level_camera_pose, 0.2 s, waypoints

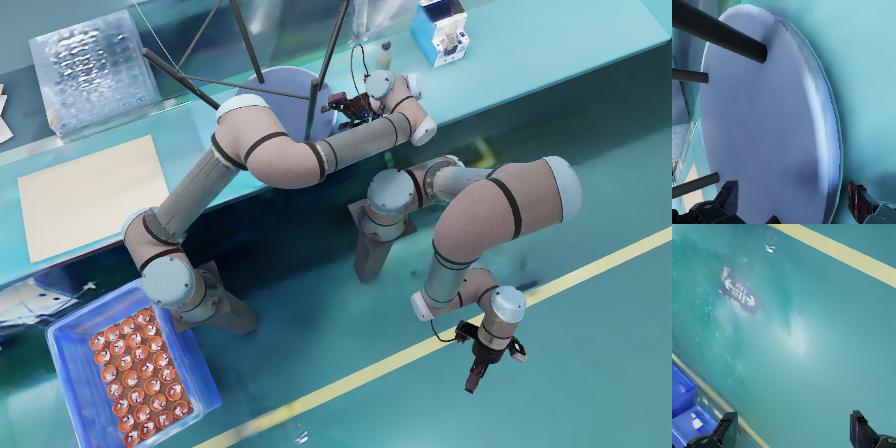R 382 1220 -34, -7 81 -59, 57 51 64, 88. L -18 1157 753, -79 61 5, 59 78 -19, 88. Camera 1962, 0 95 32, 100 0 0
R596805242493581441557551564088 L495789438421561505559578481088

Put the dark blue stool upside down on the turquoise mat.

R595805242493581441557551564088 L501788436422563504561577480087
